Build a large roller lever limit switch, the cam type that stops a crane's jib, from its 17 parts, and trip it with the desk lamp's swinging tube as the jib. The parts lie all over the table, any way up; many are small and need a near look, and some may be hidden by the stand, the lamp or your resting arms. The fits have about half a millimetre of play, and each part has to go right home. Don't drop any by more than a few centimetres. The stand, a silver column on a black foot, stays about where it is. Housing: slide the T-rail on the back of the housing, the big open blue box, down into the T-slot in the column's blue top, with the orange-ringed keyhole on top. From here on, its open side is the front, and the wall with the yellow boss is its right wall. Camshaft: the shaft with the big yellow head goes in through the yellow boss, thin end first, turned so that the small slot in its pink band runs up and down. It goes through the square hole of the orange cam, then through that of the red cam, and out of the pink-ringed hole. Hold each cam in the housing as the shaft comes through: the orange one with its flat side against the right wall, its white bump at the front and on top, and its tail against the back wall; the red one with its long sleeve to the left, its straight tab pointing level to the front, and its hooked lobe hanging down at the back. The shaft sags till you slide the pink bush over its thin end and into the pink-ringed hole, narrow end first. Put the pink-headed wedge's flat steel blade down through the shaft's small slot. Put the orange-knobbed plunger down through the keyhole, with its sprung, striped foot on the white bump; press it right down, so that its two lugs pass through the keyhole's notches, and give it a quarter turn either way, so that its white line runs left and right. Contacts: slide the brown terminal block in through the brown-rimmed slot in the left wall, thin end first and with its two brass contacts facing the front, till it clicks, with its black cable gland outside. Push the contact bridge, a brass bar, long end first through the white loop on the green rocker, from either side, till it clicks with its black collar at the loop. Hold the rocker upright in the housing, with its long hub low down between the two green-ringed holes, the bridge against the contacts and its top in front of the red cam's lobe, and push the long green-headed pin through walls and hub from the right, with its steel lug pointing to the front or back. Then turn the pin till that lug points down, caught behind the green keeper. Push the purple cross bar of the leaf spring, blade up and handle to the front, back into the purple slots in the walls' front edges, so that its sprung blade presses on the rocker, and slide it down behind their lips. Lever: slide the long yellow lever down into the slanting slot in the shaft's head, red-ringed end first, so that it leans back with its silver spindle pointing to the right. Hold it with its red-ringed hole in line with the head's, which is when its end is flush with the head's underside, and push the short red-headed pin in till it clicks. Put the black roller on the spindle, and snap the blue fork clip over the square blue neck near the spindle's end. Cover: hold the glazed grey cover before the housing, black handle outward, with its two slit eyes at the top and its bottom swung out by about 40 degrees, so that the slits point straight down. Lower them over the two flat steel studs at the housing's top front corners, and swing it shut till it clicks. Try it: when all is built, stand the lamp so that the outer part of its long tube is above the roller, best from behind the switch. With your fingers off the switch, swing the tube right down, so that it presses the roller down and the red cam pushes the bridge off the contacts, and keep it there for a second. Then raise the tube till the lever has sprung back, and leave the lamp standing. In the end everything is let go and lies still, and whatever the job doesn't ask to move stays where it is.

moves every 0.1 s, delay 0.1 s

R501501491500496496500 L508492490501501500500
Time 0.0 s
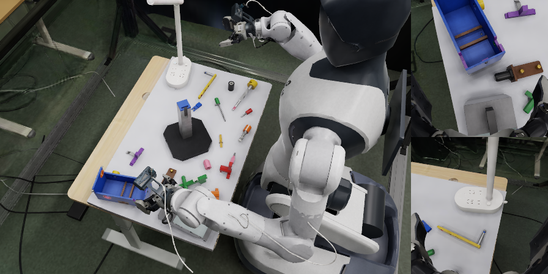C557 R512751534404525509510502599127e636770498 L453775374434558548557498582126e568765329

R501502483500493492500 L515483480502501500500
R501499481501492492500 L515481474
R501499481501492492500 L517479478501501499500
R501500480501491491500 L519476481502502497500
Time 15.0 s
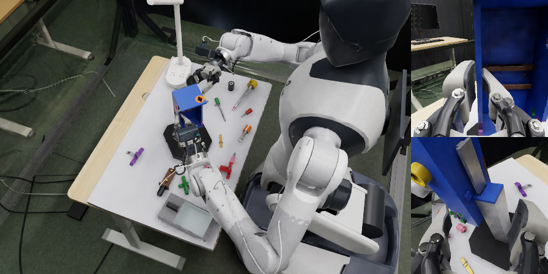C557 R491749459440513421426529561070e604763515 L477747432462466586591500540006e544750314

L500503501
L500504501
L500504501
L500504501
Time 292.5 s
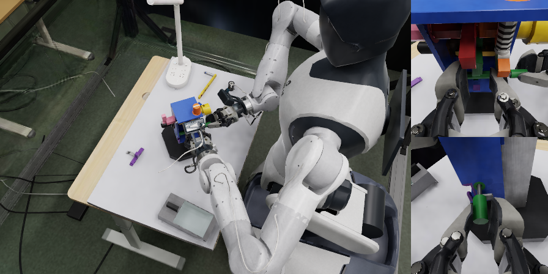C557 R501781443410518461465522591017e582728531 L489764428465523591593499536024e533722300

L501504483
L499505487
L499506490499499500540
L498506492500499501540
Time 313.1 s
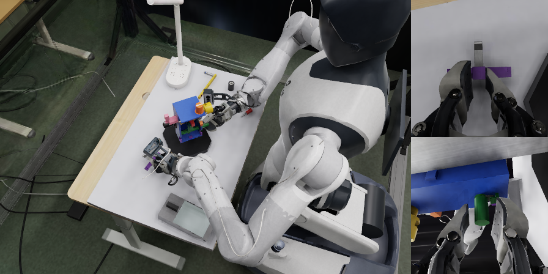C557 R499780442420501440510599488027e596741531 L452798415429552548556500583014e528739316

L537503484500507499490e520492475
L535502483500506500490
L535502483500506500490
L535502484500506500490
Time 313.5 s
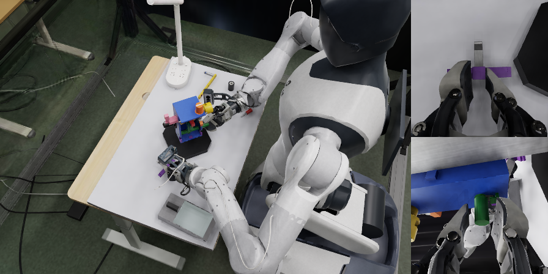C557 R499780442420501440510599488027e596741531 L466799408434552554563500578014e535735307

L536503483500506499490
L537504484500507499490
L534504485500506499490
L523503490499504500490
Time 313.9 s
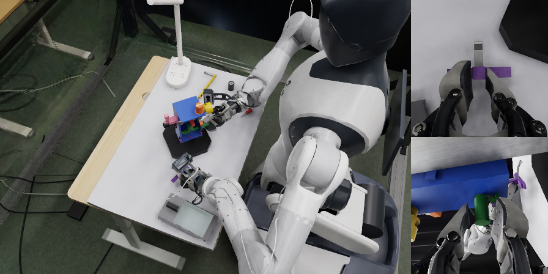C557 R499780442420501440510599488027e596741531 L479799402438552559569499572014e539728299

L519502492499503500490
L518501493500503500490
L517503492500503499490
L514502494500503499490
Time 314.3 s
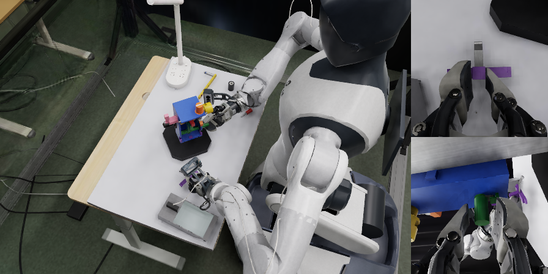C557 R499780442420501440510599488027e596741531 L487800398441552562573500569014e541722296

L512501495
L510501496500502500490
L509501497
L508502497
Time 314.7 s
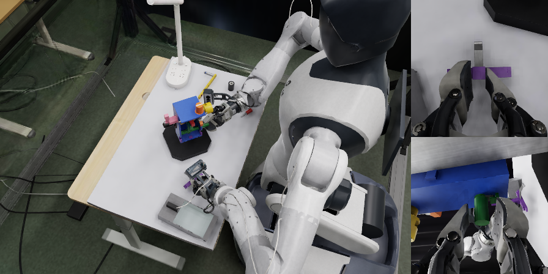C557 R499780442420501440510599488027e596741531 L491800396443552563574500567014e542720294

L508501497500502500490
L507501497
L506501498
L504501499
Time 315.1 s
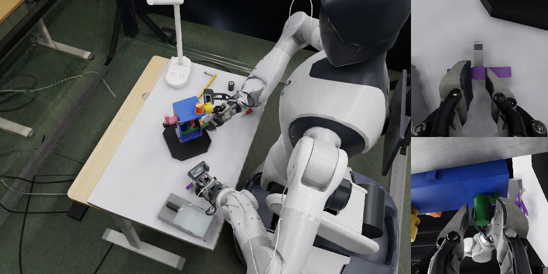C557 R499780442420501440510599488027e596741531 L493800395444552564575500566014e543719294

L502501499
hold
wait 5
L500504500
L500507500
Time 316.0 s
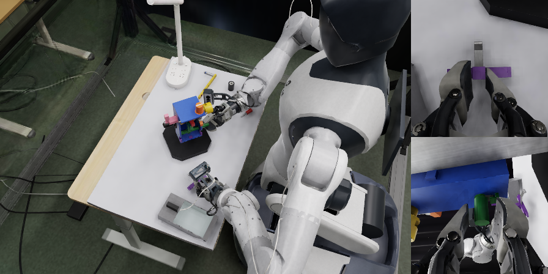C557 R499780442420501440510599488027e596741531 L493801395444552564575500566014e543719294

L501508501
L501505502
L501505502
L500506501
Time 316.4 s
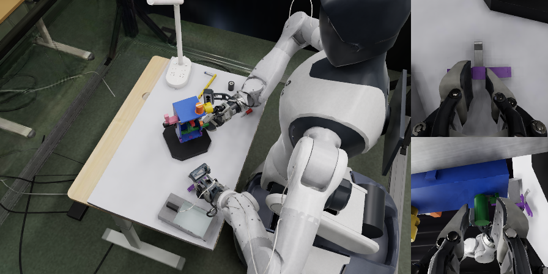C557 R499780442420501440510599488027e596741531 L493803395444552564575500566014e543720294

L500507501
L500507501
L501504502
hold
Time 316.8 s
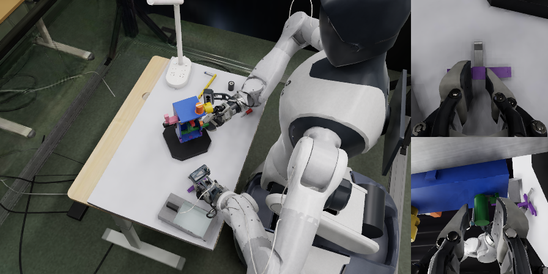C557 R499780442420501440510599488027e596741531 L493806395444552564575500566014e543722295

hold
hold
hold
hold
hold
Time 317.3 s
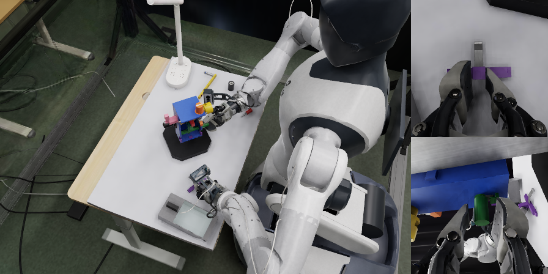C557 R499780442420501440510599488027e596741531 L493806395444552564575500566014e543722295

hold
L500500500501500500514
L500500500501500500514
L500500499500500500512
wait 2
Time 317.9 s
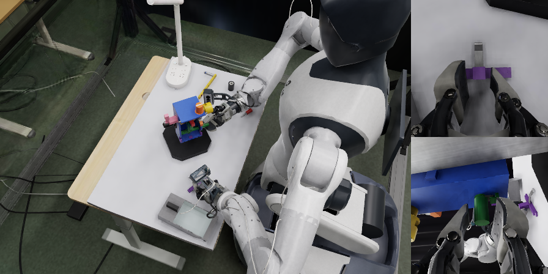C557 R499780442420501440510599488027e596741531 L493805395444552565575499566026e543722295

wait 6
L504497496
L508493491
L510491489
L511491489
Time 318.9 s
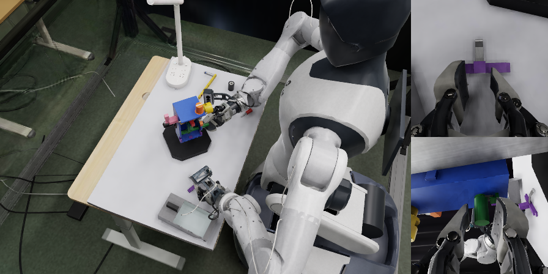C557 R499780442420501440510599488027e596741531 L495804393444552564575500566026e543719294

L516491499496498493511
L521492508492496487511
L513484516492497485508
L504482514492498485500
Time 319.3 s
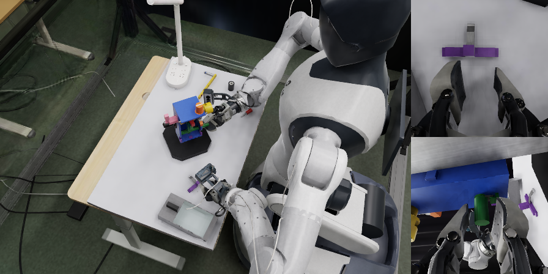C557 R499780442420501440510599488027e596741531 L503801392451567556572494570037e542715293

L492480512490498488500
L487482512489497490500
L483483514489498490500
L482486513489498490500
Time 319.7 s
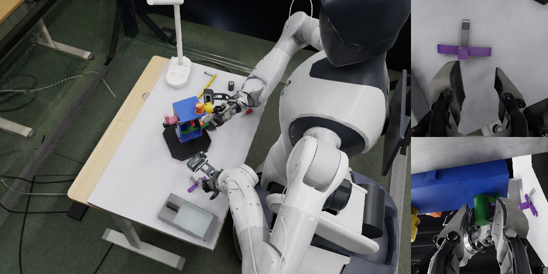C557 R499780442420501440510599488027e596741531 L501797395465585540568493573037e537718297

L480487509488499490500
L482489507488501490500
L483491505488503490500
L486493504488503490500
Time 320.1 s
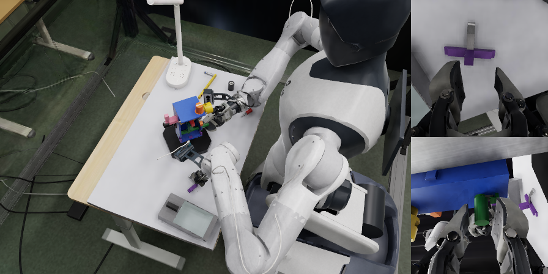C557 R499780442420501440510599488027e596741531 L496794396480595523568496573037e527724306

L489495502487504490500
L491497501487505489500
L494500499490504492500
L497503499493503495500
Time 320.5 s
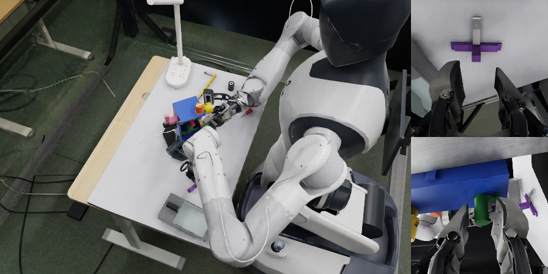C557 R499780442420501440510599488027e596741531 L494793396494600508571499570037e519726315

L501505498494503495500e486488511
L501505498494504495500e485485512
L498503497495503498500
L500502500497501499500
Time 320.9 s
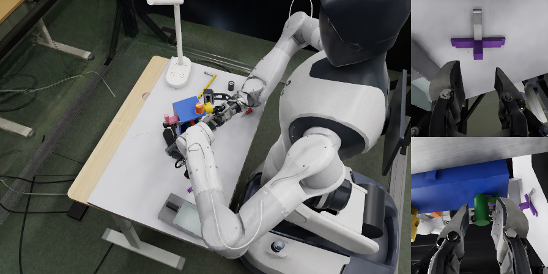C557 R499780442420501440510599488027e596741531 L494795394502600498574500567037e514723320

hold
hold
hold
hold
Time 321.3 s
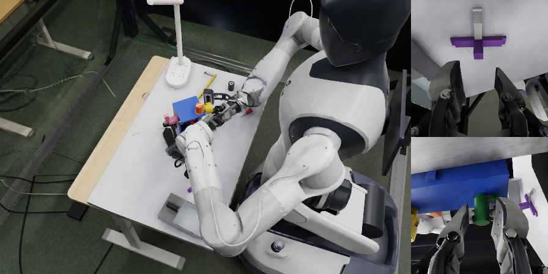C557 R499780442420501440510599488027e596741531 L494795394502600497574500567037e514723321

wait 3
L500509499500501500493
L500519499500501500493
L502523498500500499494
L502521499e497496502
L501516499e495491503
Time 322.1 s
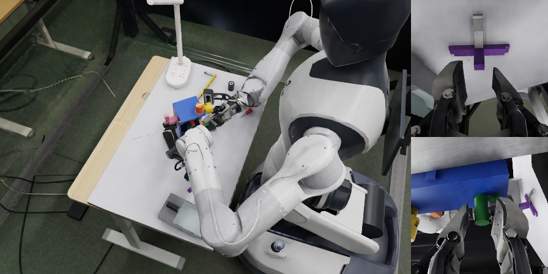C557 R499780442420501440510599488027e596741531 L494803395503600498575499567031e514724321

L499512498
L500508498
L501505500
L501503500e497493501
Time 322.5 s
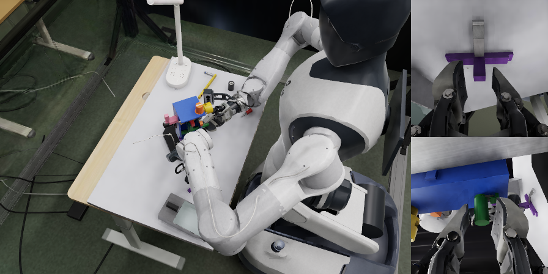C557 R499780442420501440510599488027e596741531 L494806394502600497575500567031e513722322

Le496493501
L498500499500501501470
L499500499500500501470
L499500499500500500481
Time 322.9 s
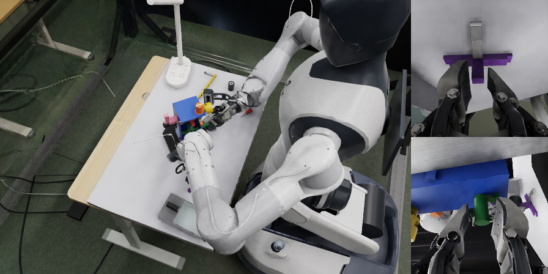C557 R499780442420501440510599488027e596741531 L494806394502600498575500566017e512721323

L500500499500500500487
L500500499500500500487
L500500499500500500487
L500496499
L500492499
L499483500
